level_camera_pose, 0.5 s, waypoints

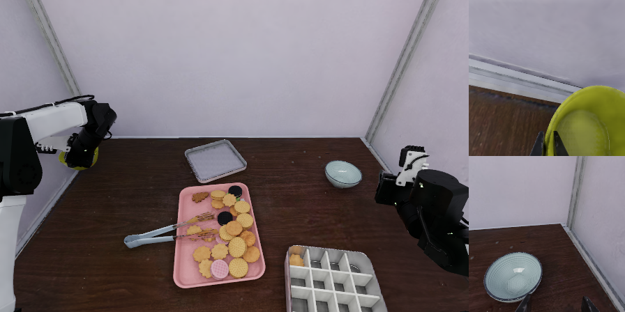R 402 416 432, 24 20 95, 97 -3 -24, 41. L -511 483 553, -69 72 6, -19 -26 95, 9. Camera 575, 0 63 78, 100 0 0
R601604358524520595597497476041 L372621388431572506481474595009

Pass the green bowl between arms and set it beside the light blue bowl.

R588596360515534593599500484040 L386604385436571528510472595000
